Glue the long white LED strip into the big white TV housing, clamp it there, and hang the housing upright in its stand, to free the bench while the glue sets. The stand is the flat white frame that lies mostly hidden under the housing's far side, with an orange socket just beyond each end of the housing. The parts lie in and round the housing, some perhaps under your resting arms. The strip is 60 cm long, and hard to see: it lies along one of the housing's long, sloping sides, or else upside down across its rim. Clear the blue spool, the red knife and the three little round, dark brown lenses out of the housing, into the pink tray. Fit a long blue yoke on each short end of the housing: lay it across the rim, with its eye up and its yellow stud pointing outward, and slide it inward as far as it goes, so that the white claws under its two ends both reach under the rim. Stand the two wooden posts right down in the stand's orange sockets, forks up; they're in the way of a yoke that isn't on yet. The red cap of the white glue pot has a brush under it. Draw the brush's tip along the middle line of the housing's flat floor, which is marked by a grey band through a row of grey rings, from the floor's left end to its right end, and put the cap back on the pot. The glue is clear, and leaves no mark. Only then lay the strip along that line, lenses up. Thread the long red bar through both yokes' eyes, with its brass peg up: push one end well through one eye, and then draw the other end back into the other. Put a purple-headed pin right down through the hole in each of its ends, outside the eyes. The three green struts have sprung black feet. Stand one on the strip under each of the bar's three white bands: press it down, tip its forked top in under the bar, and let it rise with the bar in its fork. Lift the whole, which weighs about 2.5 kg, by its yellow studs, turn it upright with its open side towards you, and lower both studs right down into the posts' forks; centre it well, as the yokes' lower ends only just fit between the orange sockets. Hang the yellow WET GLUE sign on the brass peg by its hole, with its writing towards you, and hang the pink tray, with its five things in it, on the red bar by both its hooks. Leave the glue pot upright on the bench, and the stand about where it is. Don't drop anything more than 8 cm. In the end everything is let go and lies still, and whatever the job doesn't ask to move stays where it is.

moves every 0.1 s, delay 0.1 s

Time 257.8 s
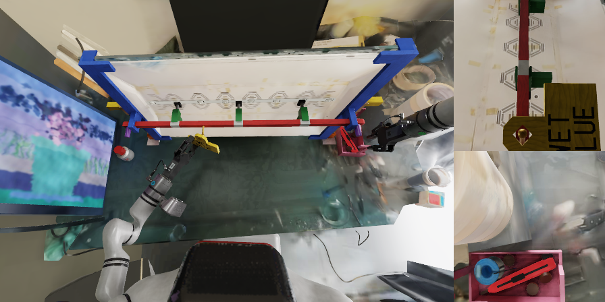C570 R609648308498599514489513402028e610557244 L465642312555501583500600499053e424621194

L502500506e490498504
L502501505
L502500505
L503500505
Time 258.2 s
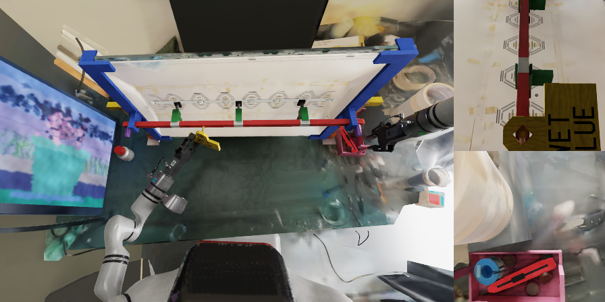C570 R609648308498599514489513402028e610557244 L465642314555501584500600499053e422621196

L502500505
L501501506e491499506
L499501506e490498507
L498501505
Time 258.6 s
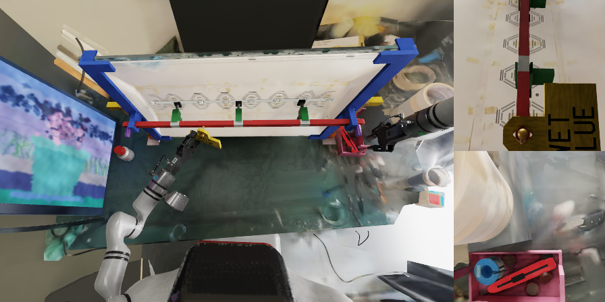C570 R609648308498599514489513402028e610557244 L466642317555500584500600499053e421621197

L499503503
L499505501
L500505500
L500507500
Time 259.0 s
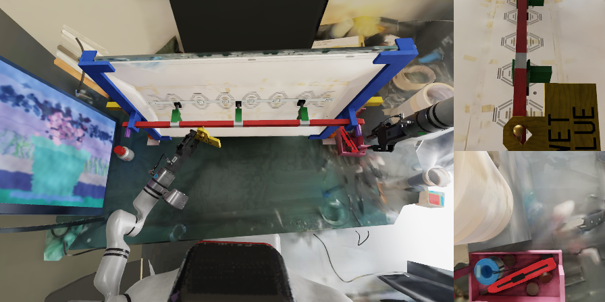C570 R609648308498599514489513402028e610557244 L466643317555500583500600500053e420621199

L500500500
L500500500
hold
L500503499
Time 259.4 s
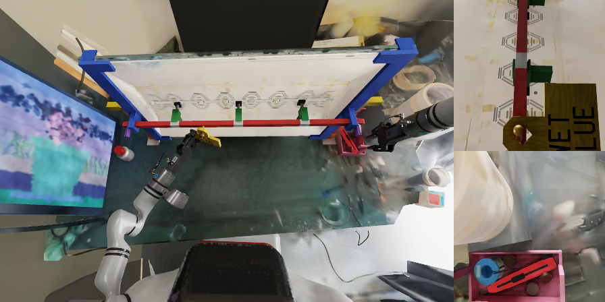C570 R609648308498599514489513402028e610557244 L466643317555500584500600500053e420621199

L500502499
L500502499
R508507497500500500522 L500502499500500500514
R516515494501500500522 L500502500500500500513
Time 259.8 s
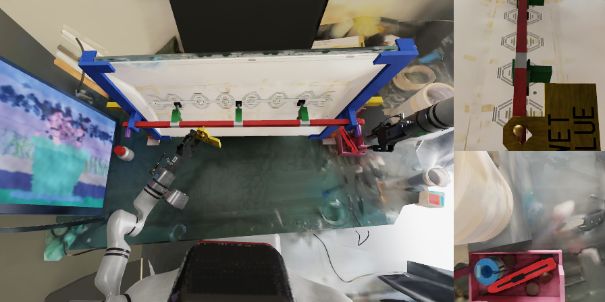C570 R609649308498599514490514401035e610558243 L466643317555500583500600500054e420621199

R521520491501500500514 L500502500500500500512
R521521491
R514521494 L495500491
R507522498501501500500 L488499482e491492486
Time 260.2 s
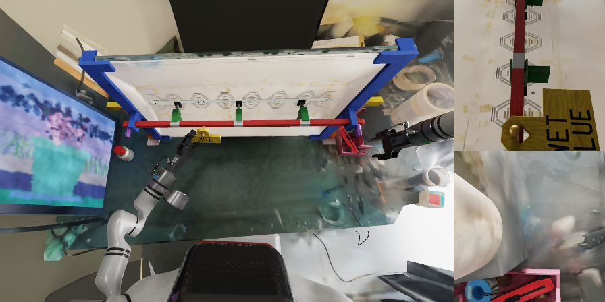C570 R617656305498599515490515402050e611562241 L466643317555500583500600500065e420621198

R502522502 L483500476e489490481
R501522502 L482501474
R499520502 L486502478
R498519501 L489501483
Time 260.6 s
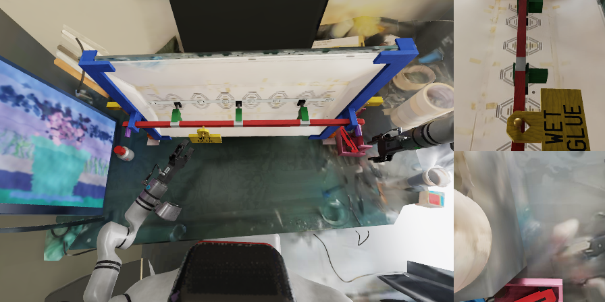C570 R618665306498599516490516402050e611567242 L459644307555500583500600500065e417618192

R499511500499500500461 L494500491
R500504499499500500461 L497500497
R500499500500500500473
R500500499500500500492
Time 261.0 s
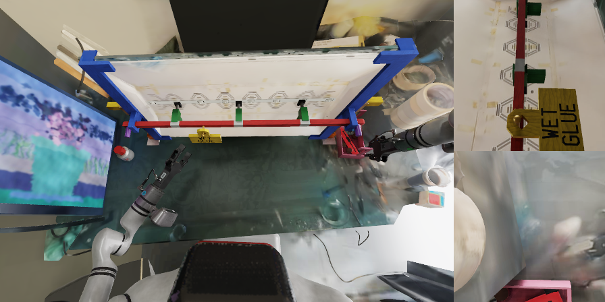C570 R618668306499599516490515402015e610570243 L458644305555500583501600500065e417616190

hold
hold
hold
R500499499
R500499499500500500495
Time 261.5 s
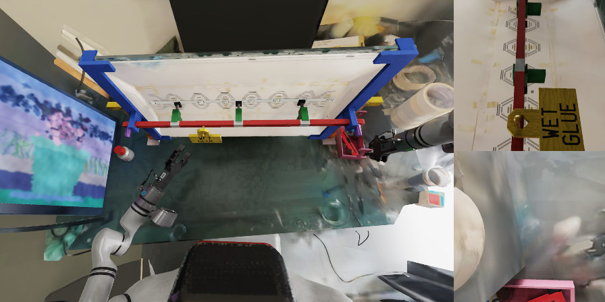C570 R617668306498599516490515402011e610570243 L457643305555500583500600500065e417616190

R501499500500500500495 Le494498501
R501499500500500500491 Le494498501
R500499500500500500492
R500499501500500500492
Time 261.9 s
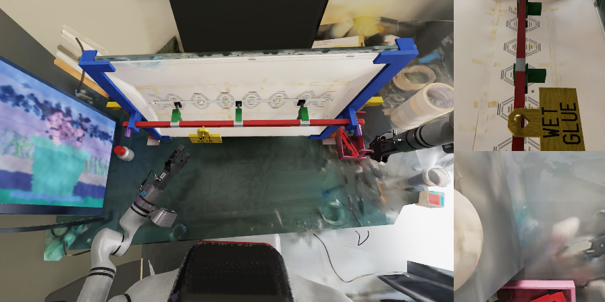C570 R618668305499599515490515402008e610570243 L457643305555500584500600500065e416616190

hold
hold
hold
hold
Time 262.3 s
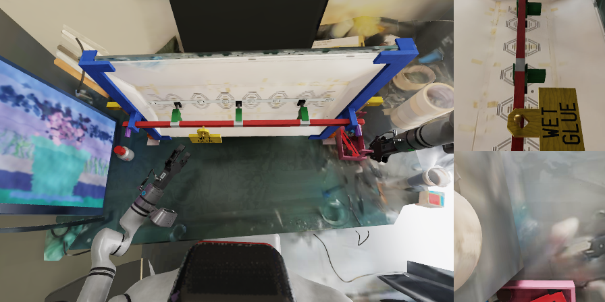C570 R618668305499599515489515402008e610569242 L457643305555500583500600500065e416616190

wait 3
R499500495
R498499490
R499499479
R501498472498501500492
R501499463496501500492
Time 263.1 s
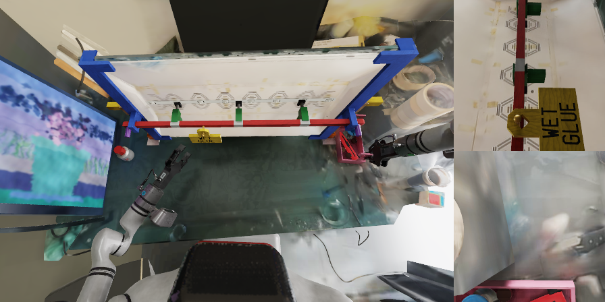C570 R616667299498599514490514402008e613567237 L457643305555500583500600500065e416616190

R500499460496500500492
R497500459496501500492
R495500459496504500493
R486499464497509500493
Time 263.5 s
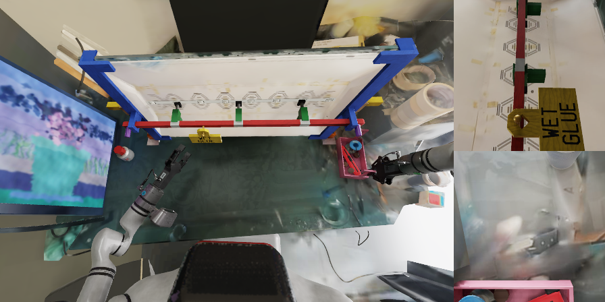C570 R614667285497600509488509401008e616563229 L457643305555500583500600500065e416616190

R480499468498513499493
R472500476499517499493
R468500483500520500493
R464500491500521500494
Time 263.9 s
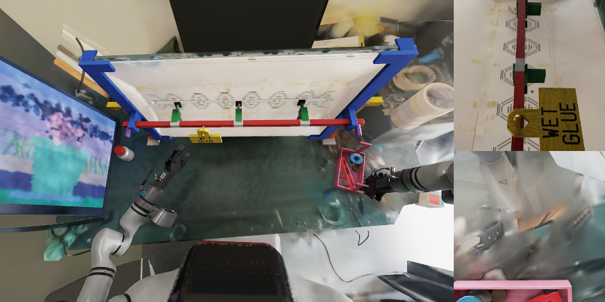C570 R604667273499600507465506407007e618558224 L457643305555500583500600500065e416616190

R463500495500521499494
R460500498500519499494
R459500498500519500494
R462501499500516500494
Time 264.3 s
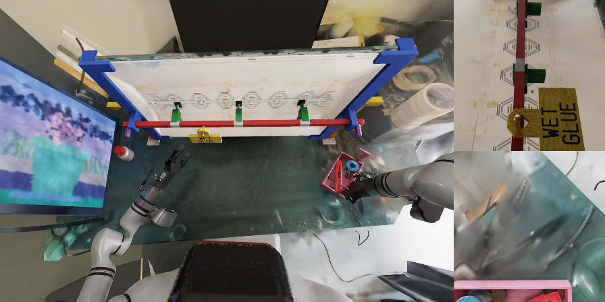C570 R587667271502600507432507427007e616561230 L457643305555500583500600500065e416616190

R464501499500513500494
R470501499500511500494
R475502498500508500494
R484502498500505500494
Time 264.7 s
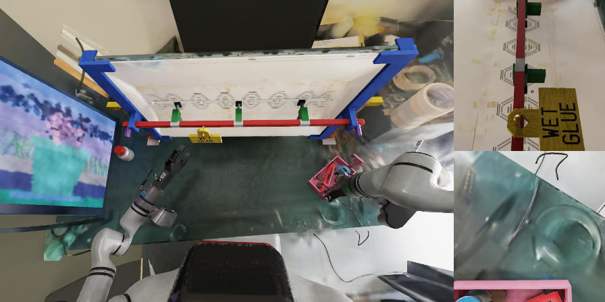C570 R575667271504600507420507441007e613567237 L457643305555500583500600500065e416616190

R487501499500503500494
R495501499
R498501499
hold
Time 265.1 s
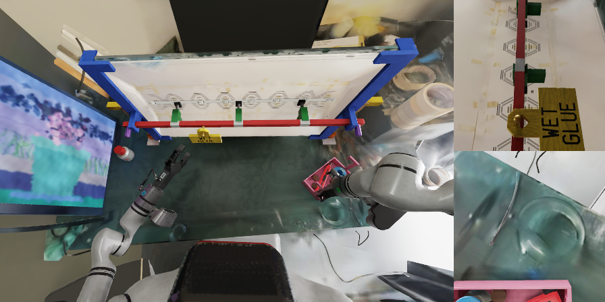C570 R571668271503600507418507443007e612569240 L457643305555500583500600500065e416616190

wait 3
R501500499500500500520
R501500499500500500520
R500500499500500500516
hold
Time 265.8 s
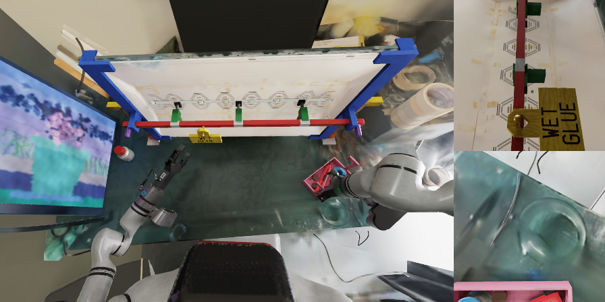C570 R572668271504600507418507443024e612569239 L457643305555500583500600500065e416616190

R499487499
R499474499
R501469500
R502470500
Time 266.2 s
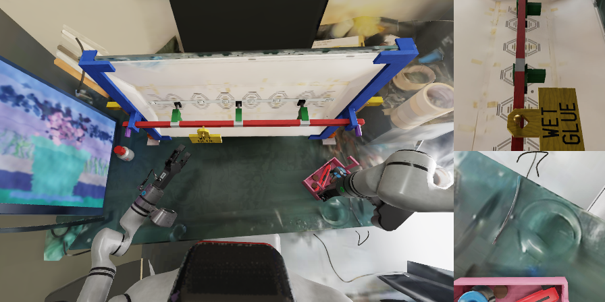C570 R571660271503600507418507443025e613564238 L457643305555500583500600500065e416616190

R508479505501500501500
R513487510503500503500
R527494519505501506500
R537496526508501508500
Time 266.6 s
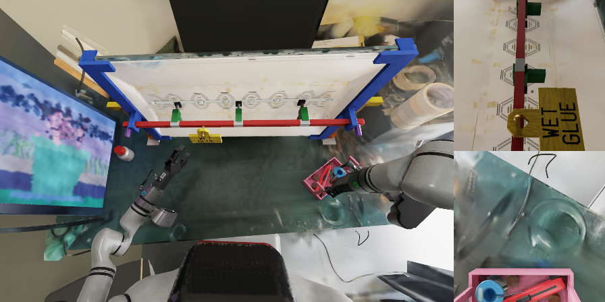C570 R575653276498599511420505440025e615558232 L457643305555500583500600500065e416616190

R547497531509503509500
R548498532509503511500
R543499529509504510500
R534500523507504509500
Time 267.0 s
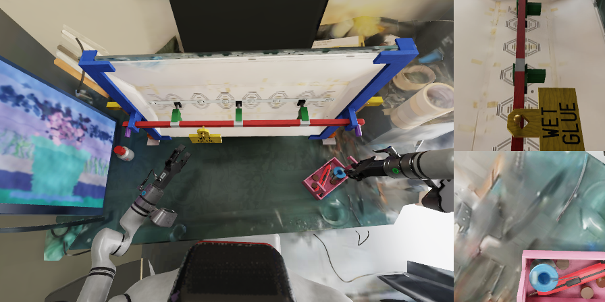C570 R594652289486596525419504441025e618557220 L457643305555500583500600500065e416616190

R522500517505502507500
R516500513504502506500
R507501506502501504500
R501501501
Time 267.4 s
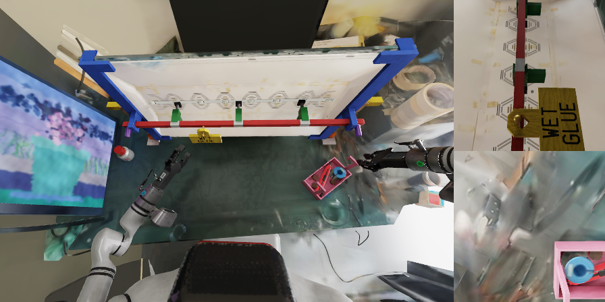C570 R602652295480593531418501442025e619562217 L457643305555500583500600500065e416616190

R498500500
hold
hold
R501510498
R503520495
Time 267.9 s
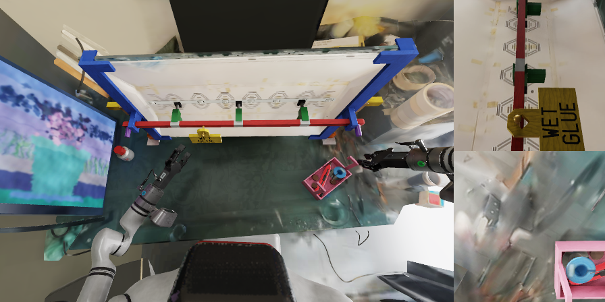C570 R602653295479593531419501442025e619564217 L457643305555500583500600500065e416616190

R504529493
R504531494
R501529497
R499526500
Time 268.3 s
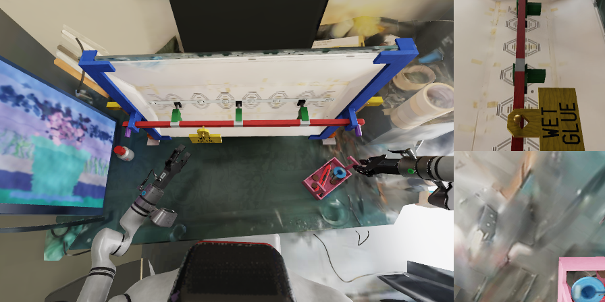C570 R603665292479593531418501442025e618570217 L457643305555500583500600500065e416616190

R497521503
R496517504
R497509503500500501474
R499503502500500500474
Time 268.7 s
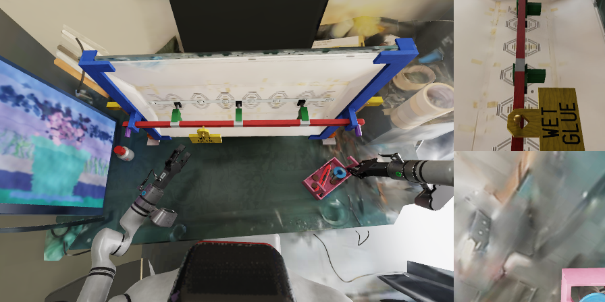C570 R603671293479593531418500442015e618575218 L457643305555500583500600500065e416616190

R499500501500500500485
R499500501500500500495
R500500500500500500495
R500500500500500500495
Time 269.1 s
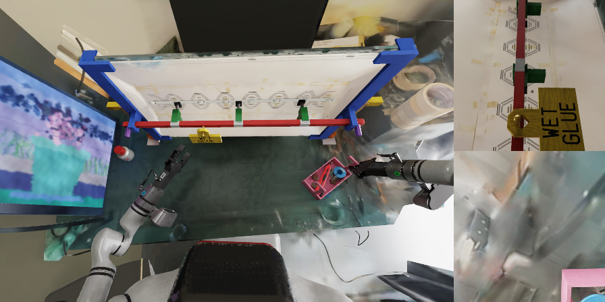C570 R603671293479593531418500442006e617575218 L457643305555500583500600500065e416616190

R500494500
R500488500
R500485501
R500485502
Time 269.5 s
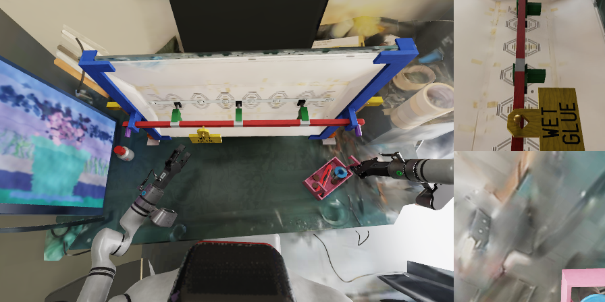C570 R603669293479593530418500442006e618574218 L457643305555500583500600500065e416616190

R500491501
R499496501
R498498500
R499498501
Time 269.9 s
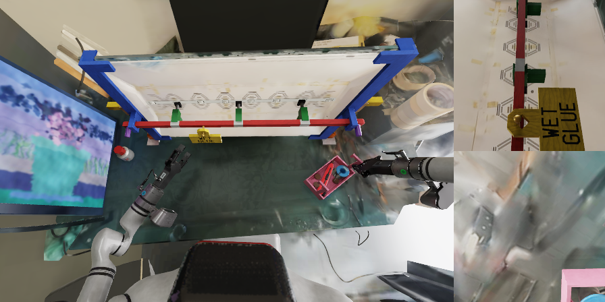C570 R602666293479593530418500442006e618572217 L457643305555500583500600500065e416616190

hold
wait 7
R489490502500503500495
R478481503500507500495
R469475504501507499495
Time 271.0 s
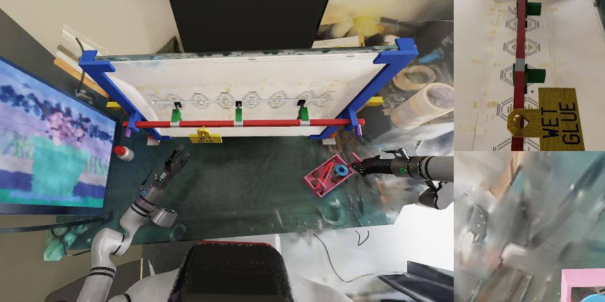C570 R599663294479593531415499447006e618570218 L457643305555500583500600500065e416616190

R468473504501508499495
R464473506501509499495
R463476507500510498495
R461477507500509498495
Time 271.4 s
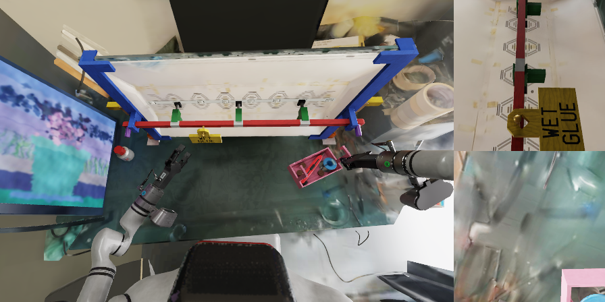C570 R583652296485593534407498464006e618561222 L457643305555500583500600500065e416616190

R460477508501509498495
R459478507501509499495
R458478508501509499495
R457478508501509499495
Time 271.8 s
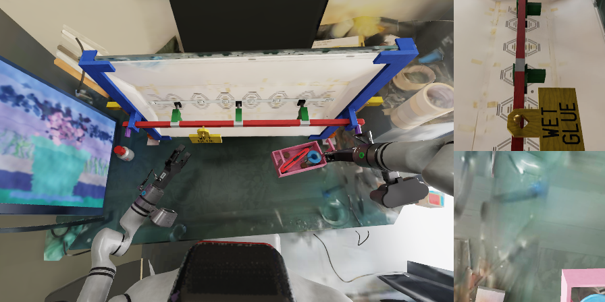C570 R570644298492593535402499479006e615559233 L457643305555500583500600500065e416616190

R456477508501509499495
R457478507501508499495
R458479507501508499495
R466484505500506499495
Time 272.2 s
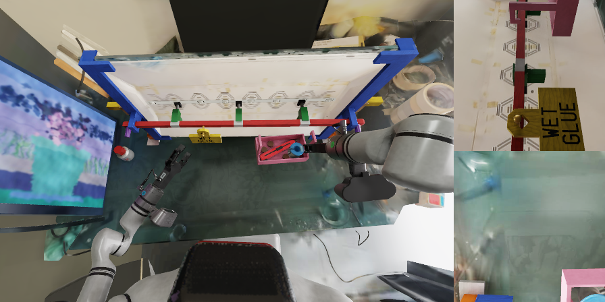C570 R554635301498593536400500496006e605558251 L457643305555500583500600500065e416616190

R474487505500504499495
R487494502
R495498501e495505504
Re500506500
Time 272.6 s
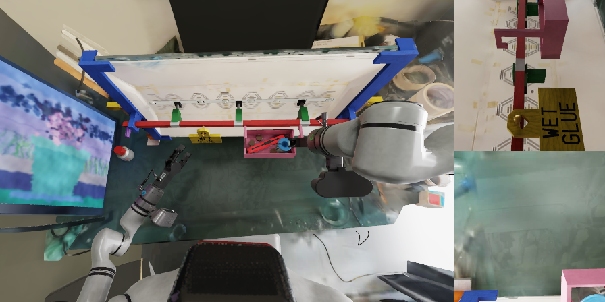C570 R545631302501593536400500502006e595557260 L457643305555500583500600500065e416616190

hold
hold
hold
hold
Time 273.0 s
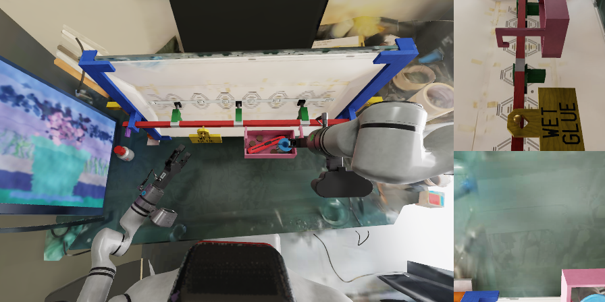C570 R545631302501593536400500502006e595558260 L457643305555500583500600500065e416616190

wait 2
R500501509502500500495
R500502518
R500503523
R500502522501501501495
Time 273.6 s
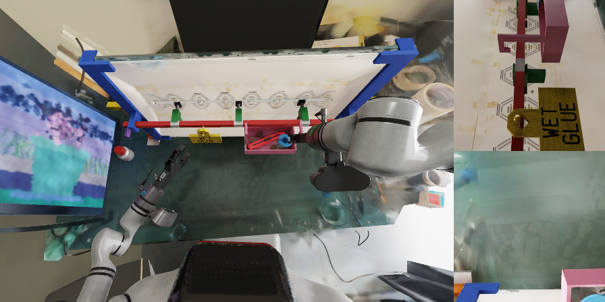C570 R546632308501593538400501502006e595559261 L457643305555500583500600500065e416616190

R499502519
R499503515
R499507507
R499510502
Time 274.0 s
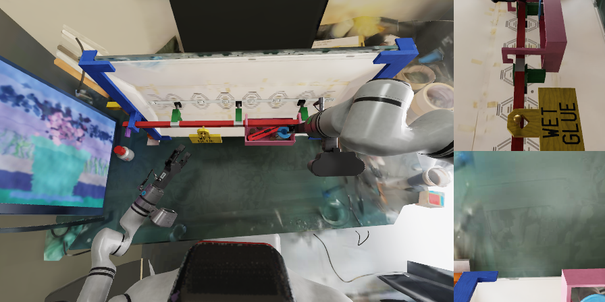C570 R546633314501592539400500503006e594560262 L457643305555500583500600500065e416616190

R499512500
R499511500
R499507500
R499503500
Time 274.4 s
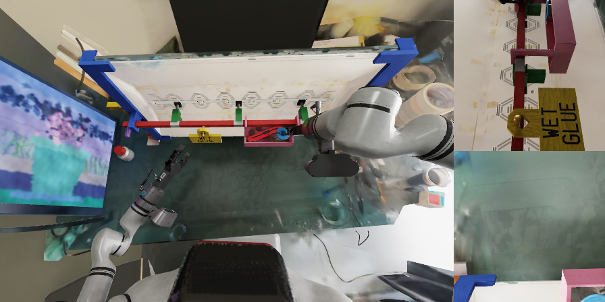C570 R546637314501592539400500503006e594563262 L457643305555500583500600500065e416616190

hold
hold
hold
R500501499500500500515
R500500499500500500515
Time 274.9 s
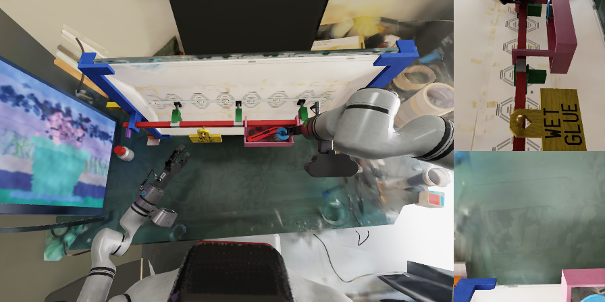C570 R546637314501592539400500503007e594563262 L457643305555500583500600500065e416616190

R500500499500500500512
hold
R501491492
R501481485
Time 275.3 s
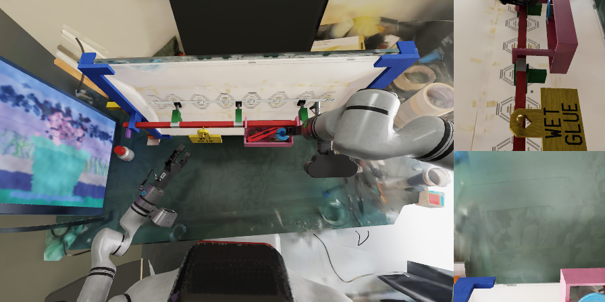C570 R545636313501592539400499503019e594562262 L457643305555500583500600500065e416616190

R501475477
R501475472
R502481476
R503486483
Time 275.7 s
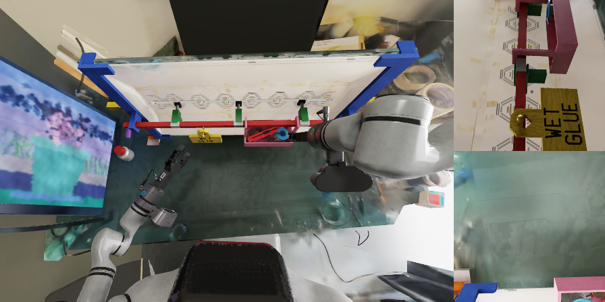C570 R545627303500592539400499503019e595557260 L457643305555500583500600500065e416616190

R502493491
R502497497
R501500499
hold
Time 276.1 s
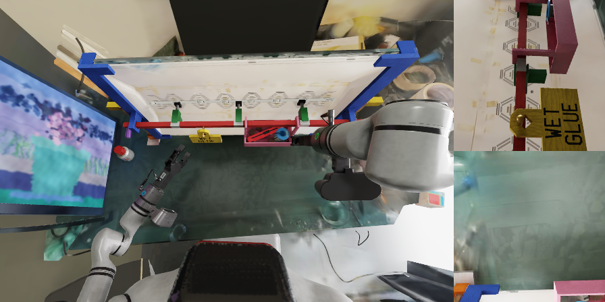C570 R545625301500592539400499503019e596554260 L457643305555500583500600500065e416616190

hold
R502500499
R502500499
hold
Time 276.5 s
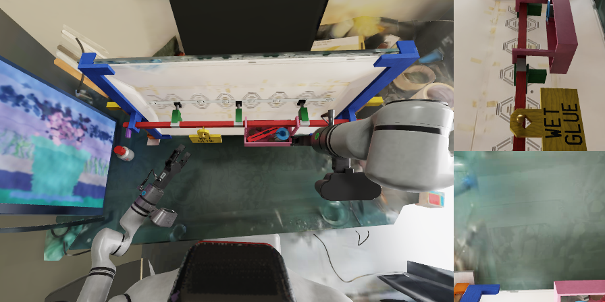C570 R545625301501592539400500503019e596554260 L457643305555500583500600500065e416616190

hold
hold
hold
hold
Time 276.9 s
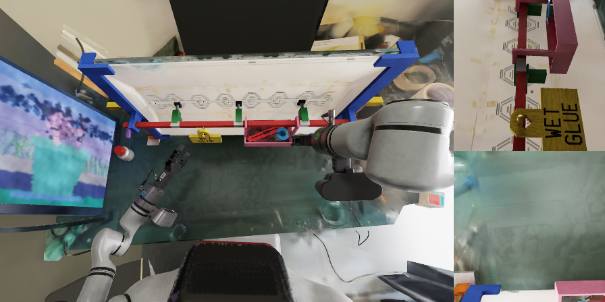C570 R545625301501592539400500503019e596554260 L457643305555500583500600500065e416616190

hold
hold
hold
hold
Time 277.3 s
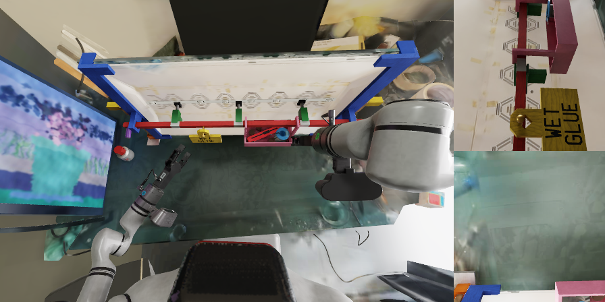C570 R545625301501592539400500503019e596554259 L457643305555500583500600500065e416616190

done
